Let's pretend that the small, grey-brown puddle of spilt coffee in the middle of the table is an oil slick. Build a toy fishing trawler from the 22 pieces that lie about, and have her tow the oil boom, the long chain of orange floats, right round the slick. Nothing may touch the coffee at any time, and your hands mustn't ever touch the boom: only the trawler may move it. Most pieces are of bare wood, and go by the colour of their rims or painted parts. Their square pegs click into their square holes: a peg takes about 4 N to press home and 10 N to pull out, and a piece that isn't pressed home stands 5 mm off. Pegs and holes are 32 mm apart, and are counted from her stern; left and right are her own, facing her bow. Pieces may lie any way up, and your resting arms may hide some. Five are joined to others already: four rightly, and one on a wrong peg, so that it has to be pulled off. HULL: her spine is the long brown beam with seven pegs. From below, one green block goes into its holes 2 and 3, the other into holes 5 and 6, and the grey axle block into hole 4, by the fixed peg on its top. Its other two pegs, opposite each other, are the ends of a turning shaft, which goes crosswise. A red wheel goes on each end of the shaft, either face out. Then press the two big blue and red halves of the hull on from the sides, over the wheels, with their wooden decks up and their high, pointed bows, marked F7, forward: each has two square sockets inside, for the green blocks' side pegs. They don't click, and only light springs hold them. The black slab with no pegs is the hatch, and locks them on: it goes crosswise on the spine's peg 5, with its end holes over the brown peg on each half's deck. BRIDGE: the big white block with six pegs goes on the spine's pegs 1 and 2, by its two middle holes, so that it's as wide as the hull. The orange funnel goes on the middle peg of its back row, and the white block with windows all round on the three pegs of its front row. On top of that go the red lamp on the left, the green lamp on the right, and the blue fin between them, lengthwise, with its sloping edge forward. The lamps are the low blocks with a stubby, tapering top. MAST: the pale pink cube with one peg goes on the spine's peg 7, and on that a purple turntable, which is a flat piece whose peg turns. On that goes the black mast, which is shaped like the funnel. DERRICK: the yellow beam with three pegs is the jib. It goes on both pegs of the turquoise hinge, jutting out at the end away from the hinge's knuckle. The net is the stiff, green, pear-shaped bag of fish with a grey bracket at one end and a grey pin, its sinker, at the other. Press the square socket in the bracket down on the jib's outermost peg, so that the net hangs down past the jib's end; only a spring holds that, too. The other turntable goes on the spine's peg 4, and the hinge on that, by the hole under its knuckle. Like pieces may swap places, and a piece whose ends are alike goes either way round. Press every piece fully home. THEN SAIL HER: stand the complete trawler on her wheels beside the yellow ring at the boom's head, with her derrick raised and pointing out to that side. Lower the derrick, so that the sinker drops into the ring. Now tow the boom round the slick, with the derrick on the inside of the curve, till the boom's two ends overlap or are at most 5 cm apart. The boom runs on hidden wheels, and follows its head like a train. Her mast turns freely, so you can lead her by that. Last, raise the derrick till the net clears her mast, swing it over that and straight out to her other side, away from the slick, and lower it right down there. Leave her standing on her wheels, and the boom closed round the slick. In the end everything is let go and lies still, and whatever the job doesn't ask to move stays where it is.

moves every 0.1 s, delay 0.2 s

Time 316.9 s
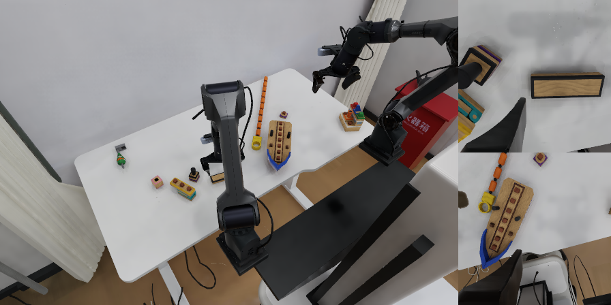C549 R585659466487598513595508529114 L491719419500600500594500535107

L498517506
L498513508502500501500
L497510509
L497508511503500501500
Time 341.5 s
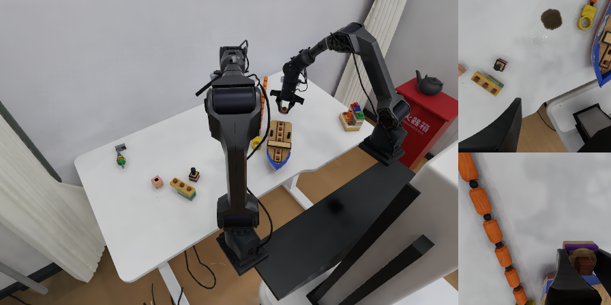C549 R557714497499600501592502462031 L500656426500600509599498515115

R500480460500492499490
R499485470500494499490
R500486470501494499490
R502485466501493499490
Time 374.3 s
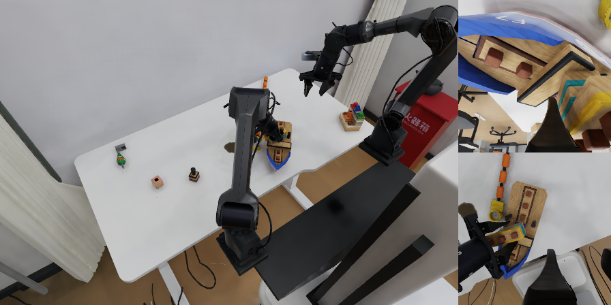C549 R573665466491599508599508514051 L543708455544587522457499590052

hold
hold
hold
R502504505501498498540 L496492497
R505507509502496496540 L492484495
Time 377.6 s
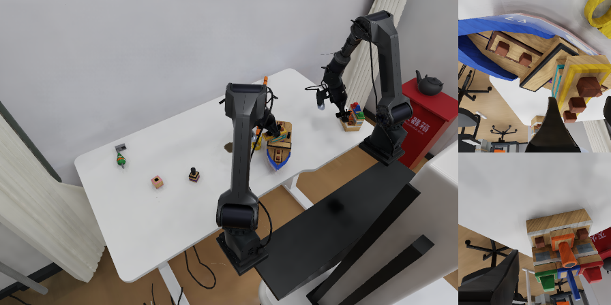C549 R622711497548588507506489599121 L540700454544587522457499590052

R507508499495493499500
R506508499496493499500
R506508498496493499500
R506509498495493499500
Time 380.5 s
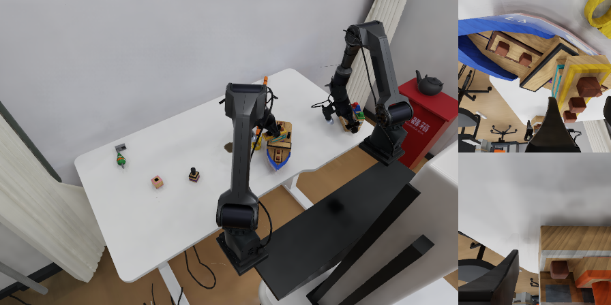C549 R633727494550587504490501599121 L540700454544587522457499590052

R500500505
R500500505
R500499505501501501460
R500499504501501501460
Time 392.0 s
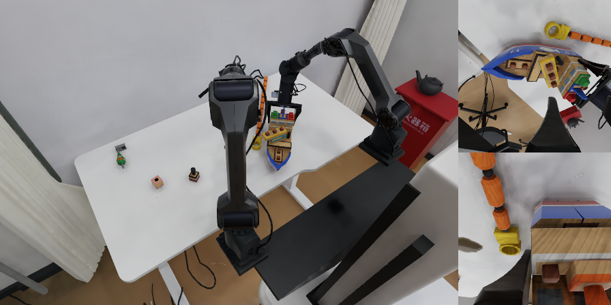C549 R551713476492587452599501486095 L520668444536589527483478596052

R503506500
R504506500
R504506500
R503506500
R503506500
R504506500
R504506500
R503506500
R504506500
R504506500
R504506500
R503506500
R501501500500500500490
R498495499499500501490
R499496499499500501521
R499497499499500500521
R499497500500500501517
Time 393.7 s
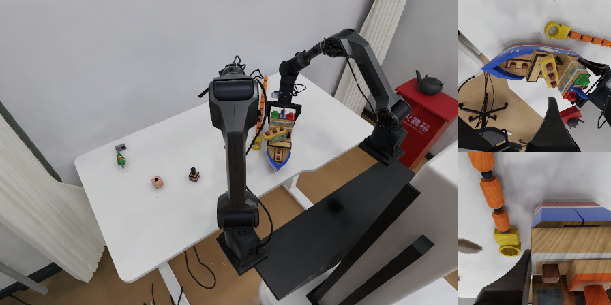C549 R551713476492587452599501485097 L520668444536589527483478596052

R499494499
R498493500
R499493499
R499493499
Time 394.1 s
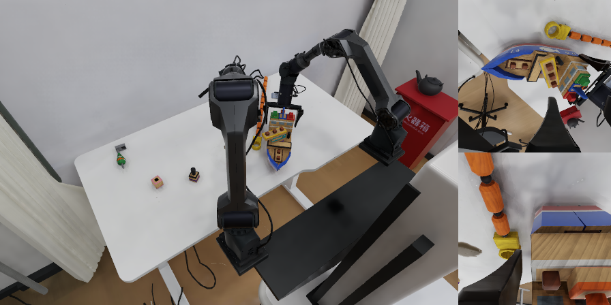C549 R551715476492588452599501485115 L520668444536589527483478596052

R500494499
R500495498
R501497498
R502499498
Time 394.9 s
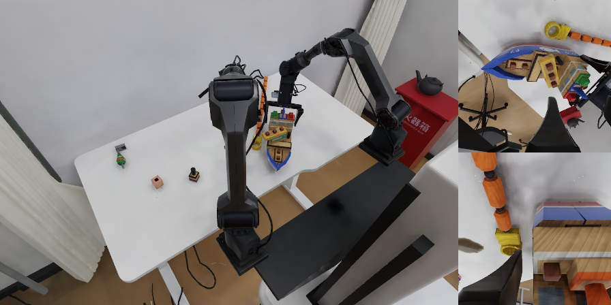C549 R551713476491587452599502485115 L520668444536589527483478596052

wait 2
R501491505 L493505502501500502506
R502483510 L486509503502500504506
R503480512 L474516504504500507500
R503480515 L465522507506500510500
R503482515 L461525508506500512500
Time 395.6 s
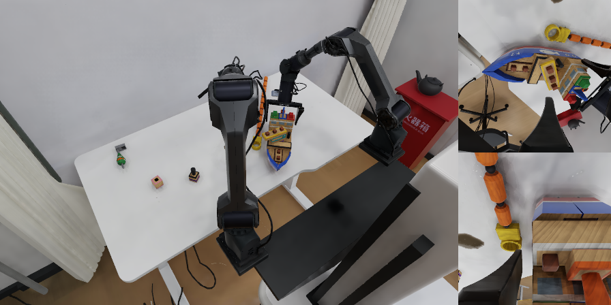C549 R551710476491587451599502486115 L518669443535590527484477596057

R503489512 L460527506506501513500
R503495508 L459528504505502513500
R503498506 L458528503505502513500
R502499506 L470521502503502509500
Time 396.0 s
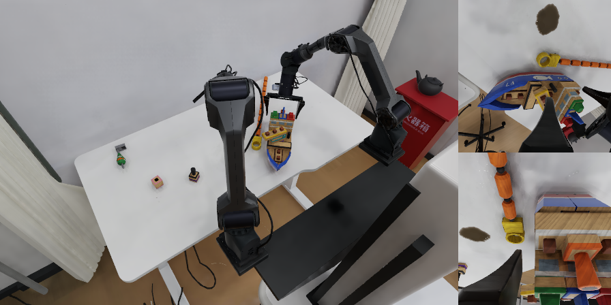C549 R551705479490586451599503485115 L506676445524591533488469594057

R502500506 L470521500503502510500
R502500506 L467522498503503511500
R502500505 L461525498503503513500
R501500503 L470520499502503510500
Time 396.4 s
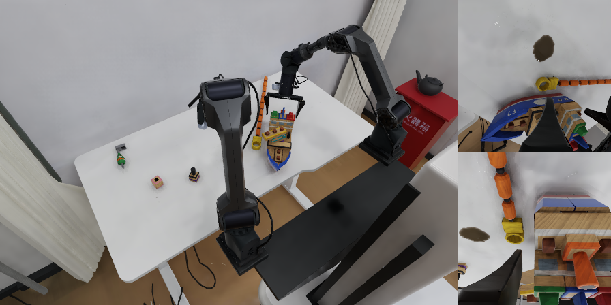C549 R551705479490586451599503486115 L497681445516592536492465593057

L469519497502503511500
L466521494502504512500
L460524492503505514500
L470519494502504511500
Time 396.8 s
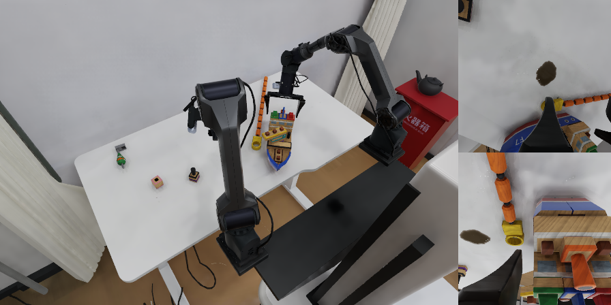C549 R551705481491587452599502485115 L485687443505592539501461592057

L470517493502504512500
L468518490501505513500
L461521487501506515500
L472516491501505511500
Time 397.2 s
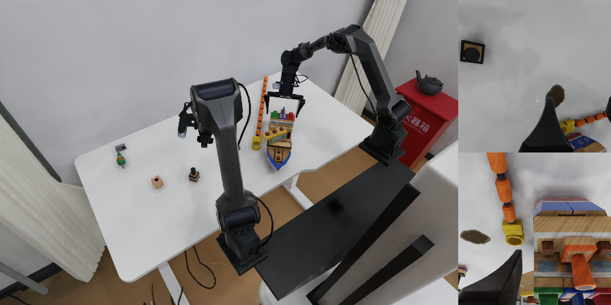C549 R551705481491587452599502485115 L475692440496591541510460591057

L472515490501505511500
L470516487500506513500
L466518484500507514500
L464518481500508516500
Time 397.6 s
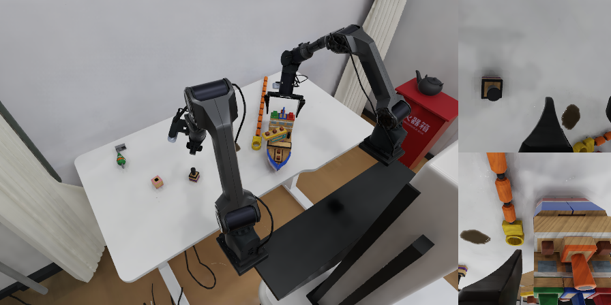C549 R551705481491587452599502485115 L466697436486590542521461590057

L464517479499509517500
L470515481499508515500
L470514479499509516500
L469514476499509516500
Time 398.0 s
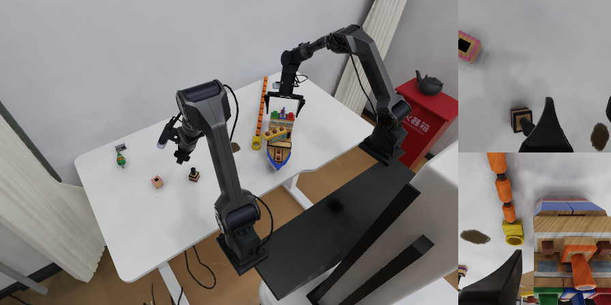C549 R551705481491587452599502485115 L455702429476587543535466588057

L475512480499509514500
L476511477498510515500
L476511474498511517500
L482509479498509513500
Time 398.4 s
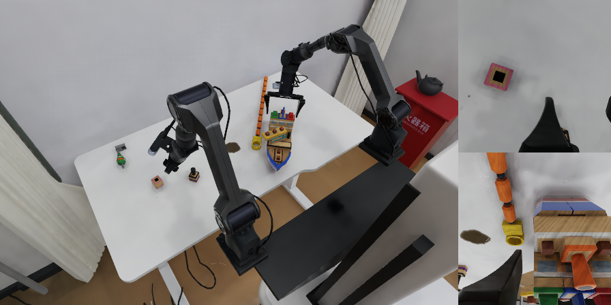C549 R551705481491587452599502485115 L446705422466583545547474584057

L482509477498510515500
L483509475497511515500
L487508480498510513500
L490508481498508512500
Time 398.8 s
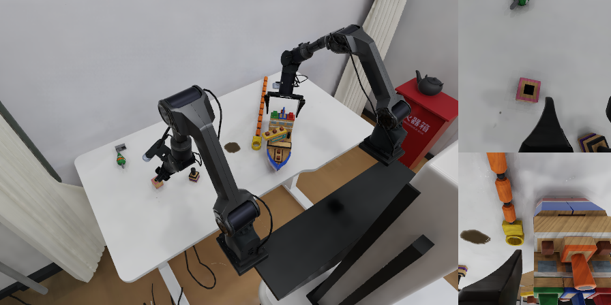C549 R551705481491587452599502485115 L440708414459578547559484579057

L492509484499507511500
L494510484498507510500
L495509486499506509500
L496506490499504506500
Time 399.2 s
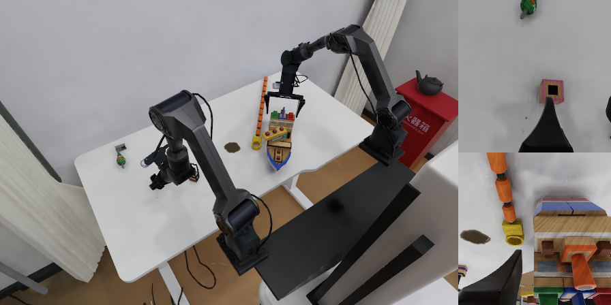C549 R551705481491587452599502485115 L436710407454574549568495573057

L498507494500503504500
L499509496
L501511497
L501511498
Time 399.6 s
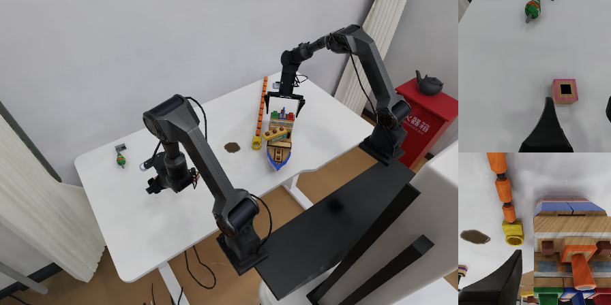C549 R551705481491587452599502485115 L434712404451571550571500570057

L500511499500501501500
L499509499
L499506499
L499504500
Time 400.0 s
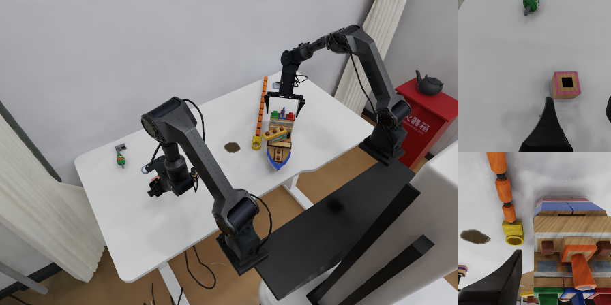C549 R551705481491587452599502485115 L435715404452572550572500569057

L498502501
L498502501
L498502501
L498502501
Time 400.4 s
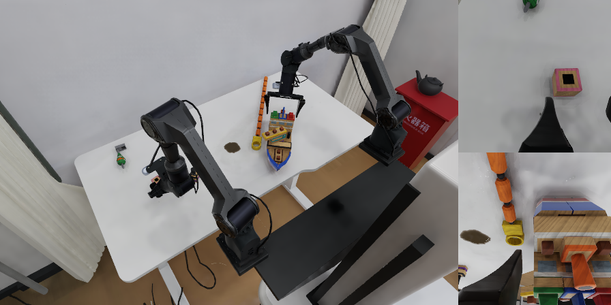C549 R551705481491587452599502485115 L436716403452572550572501569057

L498501501
L498500501
L498500501
hold
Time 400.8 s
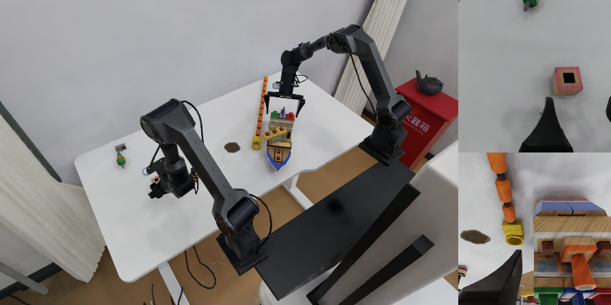C549 R551705481491587452599502485115 L436716403452572550572500569057

hold
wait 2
L496504504
L493509508
L490513510501500500500
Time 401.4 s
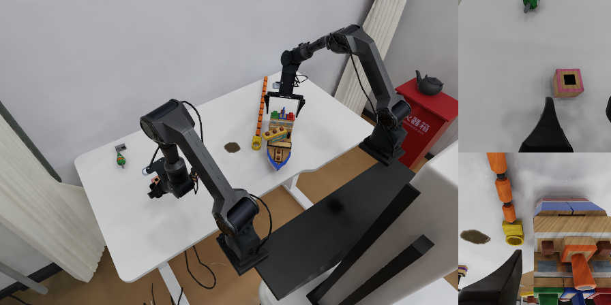C549 R551705481491587452599502485115 L435716403451571551572501569057

L491514509
L493513507
L495511506
L496510504
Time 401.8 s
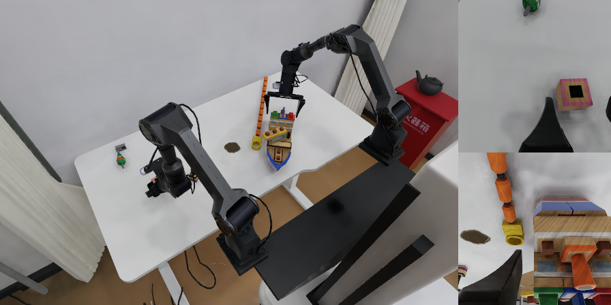C549 R551705481491587452599502485115 L431720407450569552573501569057

L498510503
L498510503
L498509503
L499509503
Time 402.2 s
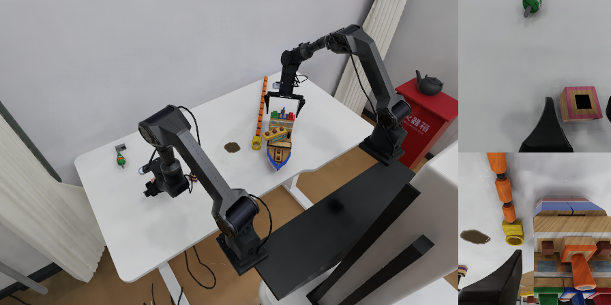C549 R551705481491587452599502485115 L429722409450569552573501569057

L500507501
L502505500
L503504499
L503503499
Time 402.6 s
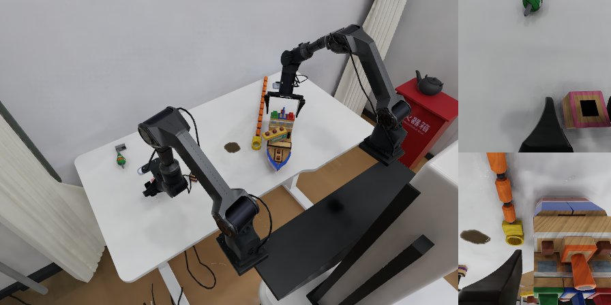C549 R551705481491587452599502485115 L428724410450569552573501569057

L503503499499499499460
L503503499499499499460
L503503500499500499460
L502502500499499499470
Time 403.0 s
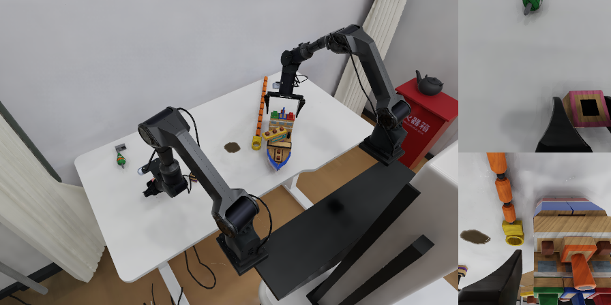C549 R551705481491587452599502485115 L428724410450569552573501569037

L502502500499499499471
L502502500499500499471
L502502500
L502502500
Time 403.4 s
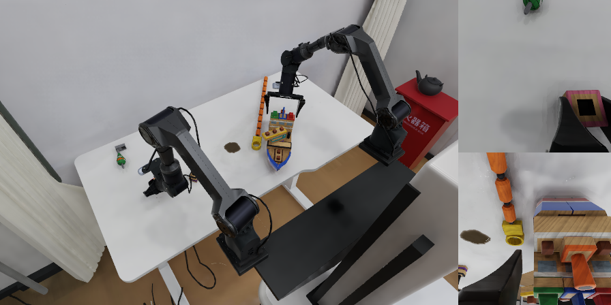C549 R551705481491587452599502485115 L428724410450569551572501569031

L502501500
hold
L501492500
L501482500
L500463499500499499490
L497444499501498500490
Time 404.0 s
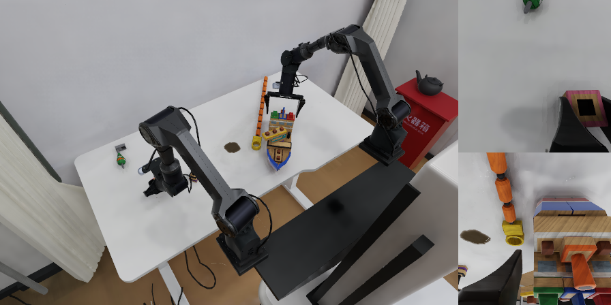C549 R551705481491587452599502485115 L428724410451571550572501569031

L499447490499493496490
L501459480496488491490
L506480473494484487490
L507494470494481485490
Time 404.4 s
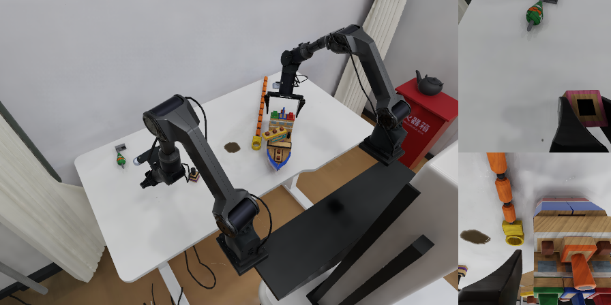C549 R551705481491587452599502485115 L429710409452574547570500571031

L509504471494480485490
L511509473495480485490
L512510476496480485490
L513510480497481485490
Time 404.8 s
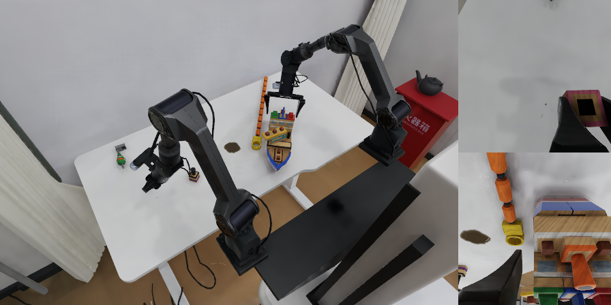C549 R551705481491587452599502485115 L432709401459585533557496582031

L515509483498481485490
L515508486498481485490
L517507488498481484490
L519507490498481484490
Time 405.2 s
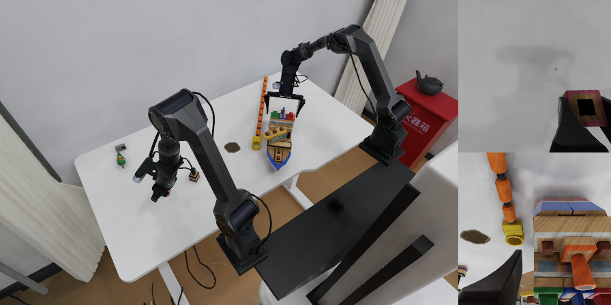C549 R551705481491587452599502485115 L440714393473595518536493593031

L522507492499481483490
L523506494499481483490
L525504497499482482490
L525503499500483482490
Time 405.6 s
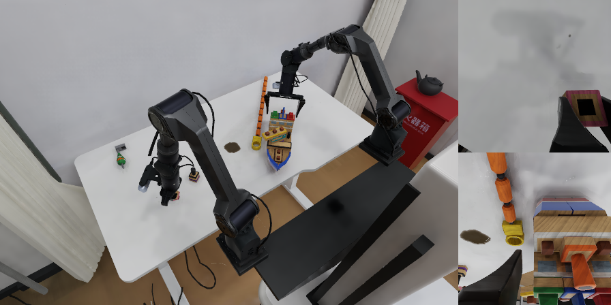C549 R551705481491587452599502485115 L447716391488599511517491598031

L526501502500482482490
L526500505501482482490
L525497508502483482490
L526495510502483482490
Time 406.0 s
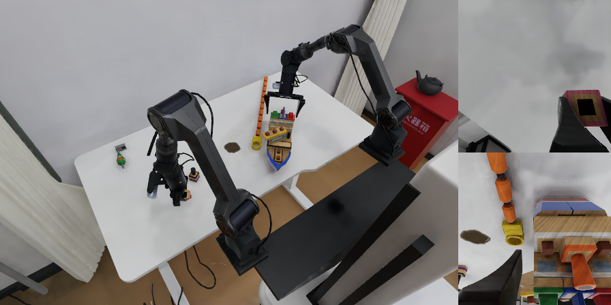C549 R551705481491587452599502485115 L458717391510599510495491599031

L525492513502483481490
L524491515503483481490
L523489517504483481490
L522487519504483481490
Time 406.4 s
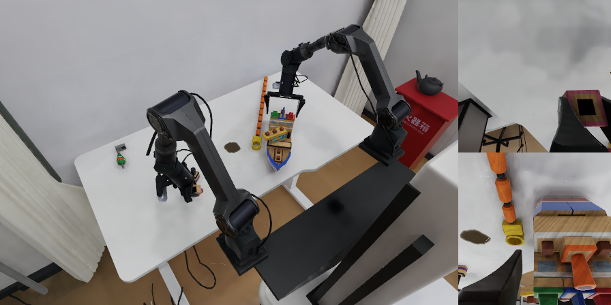C549 R551705481491587452599502485115 L466716394527595514478492597031

L520487522505484480490
L518487524505484480490
L515494526506484480490
L512501527507484481490
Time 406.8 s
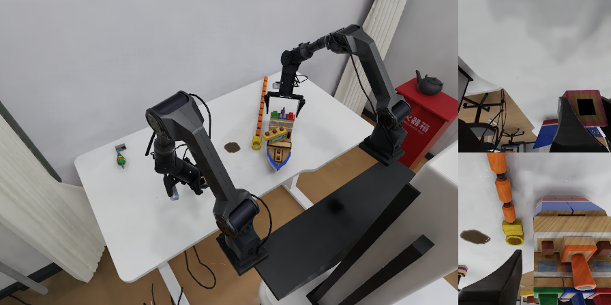C549 R551705481491587452599502485115 L476711402548584525459496591030

L505517519505488488490
L499527509503493495490
L496530503501497499490
L495527500
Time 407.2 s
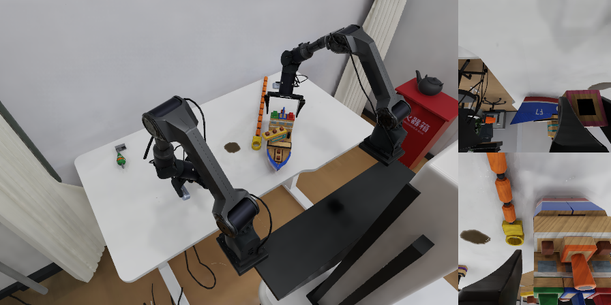C549 R551705481491587452599502485115 L481713409559572537445501584030

L494522499
L494519499500499503490
L493517498500498503490
L493515498500498503490
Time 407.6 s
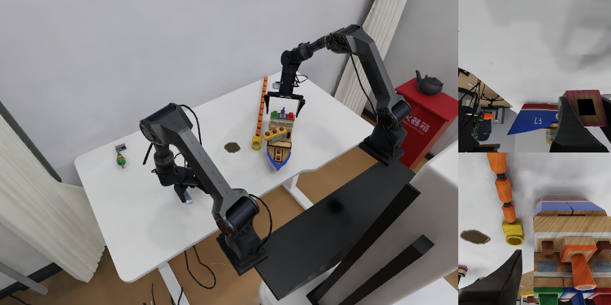C549 R551705481491587452599502485115 L482720410561570538445502583030

L493514498500499503490
L493513498499499504490
L492511497499499504490
L493509497499499503490
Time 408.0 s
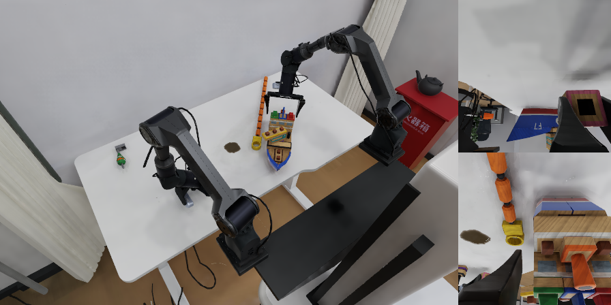C549 R551705481491587452599502485115 L482724410561569539445502583030

L494508498499499503490
L494508498499499503490
L494508498499499503490
L494507498499499503490
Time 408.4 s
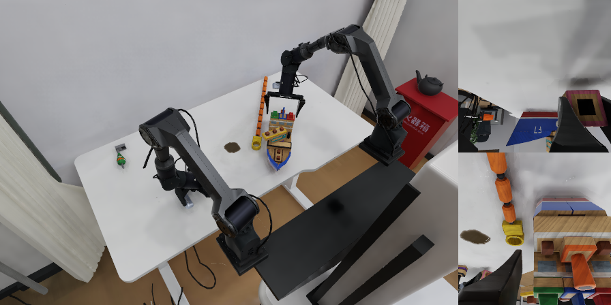C549 R551705481491587452599502485115 L482726410560570539445502583031

L494506497499499503490
L494505497499499503490
L494505497499499503490
L495504498
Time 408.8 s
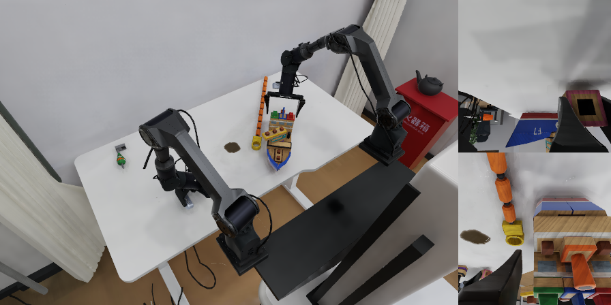C549 R551705481491587452599502485115 L482727410560570539444502583031

L496502498
L497501498
hold
hold
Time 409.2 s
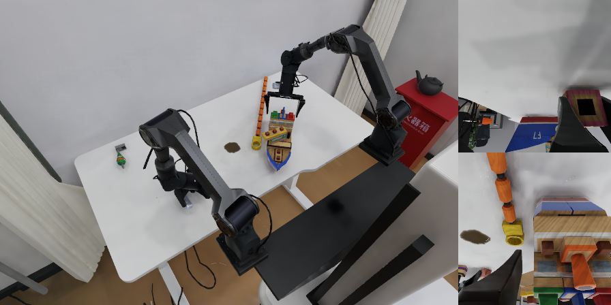C549 R551705481491587452599502485115 L481728410558572538444501583031

hold
hold
L501500500500500500522
L501500500500500500522
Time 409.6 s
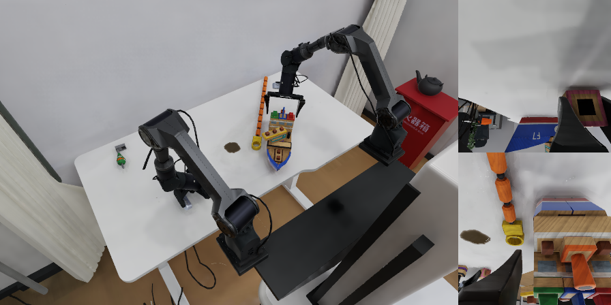C549 R551705481491587452599502485115 L480728409558572539444501583031

L501500500500500500518
hold
hold
hold
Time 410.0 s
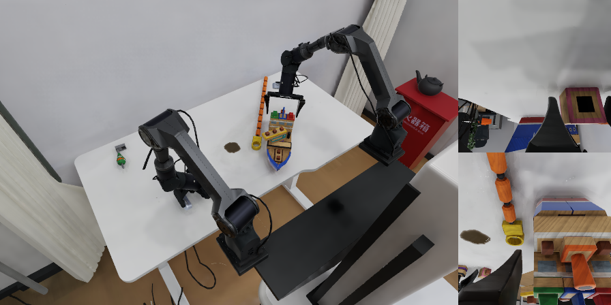C549 R551705481491587452599502485115 L480728410558572539444501583051

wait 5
R500493501501499499460 L496495497
R500487501502499499460 L492490494
R498491506508495499460 L488477491501501501500
R495498510514492499462 L485465489502502501500
